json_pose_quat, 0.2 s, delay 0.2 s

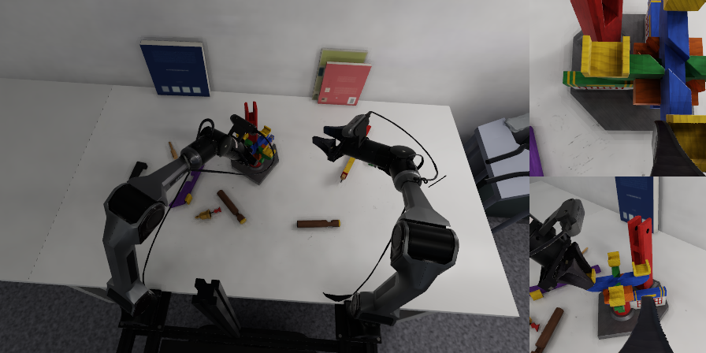R 428 -169 256, 54 79 -29, 79 -59 -13, 50. L 434 51 136, 43 -27 -86, -54 -84 0, 26. Camera -125 -22 948, 51 1 -86, 5 -100 2
{"right": {"position": [0.428, -0.169, 0.256], "rotation": [0.312, -0.736, -0.325, -0.506], "gripper": 0.050}, "left": {"position": [0.434, 0.051, 0.136], "rotation": [0.073, 0.925, -0.273, 0.256], "gripper": 0.026}}

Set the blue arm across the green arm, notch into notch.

{"right": {"rotation": [0.311, -0.735, -0.326, -0.506]}, "left": {"position": [0.435, 0.052, 0.129], "rotation": [0.071, 0.928, -0.270, 0.247], "gripper": 0.000}}
